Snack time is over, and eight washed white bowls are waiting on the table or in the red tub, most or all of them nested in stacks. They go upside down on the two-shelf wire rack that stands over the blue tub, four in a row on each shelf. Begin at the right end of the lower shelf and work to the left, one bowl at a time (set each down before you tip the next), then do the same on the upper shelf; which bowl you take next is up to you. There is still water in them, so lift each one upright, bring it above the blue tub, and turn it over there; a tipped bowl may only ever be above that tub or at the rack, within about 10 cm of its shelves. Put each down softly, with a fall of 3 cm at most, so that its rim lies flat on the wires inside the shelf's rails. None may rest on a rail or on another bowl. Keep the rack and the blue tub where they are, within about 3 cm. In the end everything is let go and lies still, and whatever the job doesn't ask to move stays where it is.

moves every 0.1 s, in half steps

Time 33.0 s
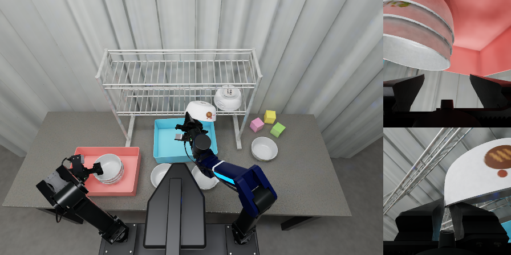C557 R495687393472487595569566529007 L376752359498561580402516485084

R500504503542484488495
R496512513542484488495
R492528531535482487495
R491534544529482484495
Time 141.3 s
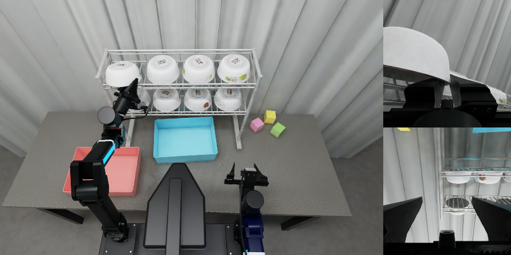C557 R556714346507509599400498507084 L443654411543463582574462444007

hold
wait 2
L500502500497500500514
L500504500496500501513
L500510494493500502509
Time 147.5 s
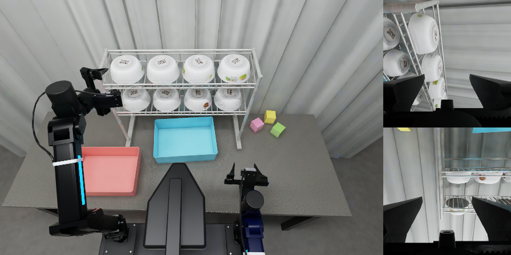C557 R556714346507509599400498507084 L429632386531522592506402521083

hold
hold
hold
hold
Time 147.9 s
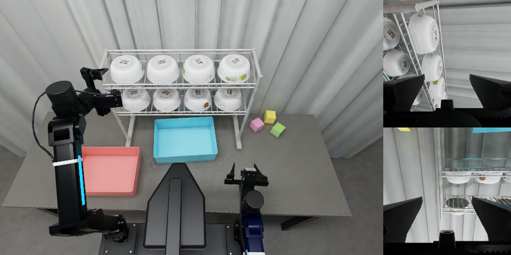C557 R556714346507509599400498507084 L429632386531522592506402521083

hold
hold
hold
hold
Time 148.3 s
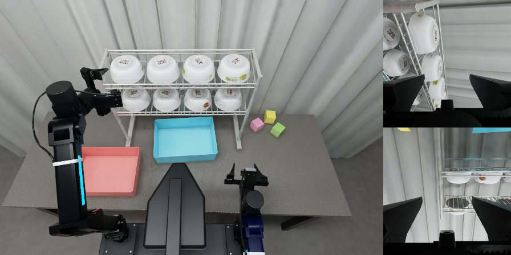C557 R556714346507509599400498507084 L429632386531522592506402521083

hold
hold
hold
hold
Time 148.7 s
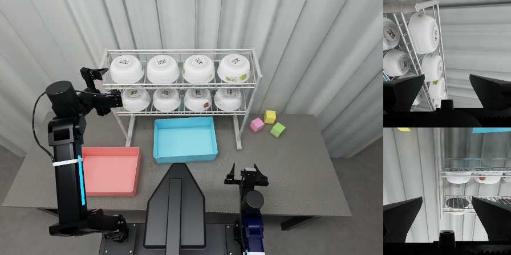C557 R556714346507509599400498507084 L429632386531522592506402521083

done
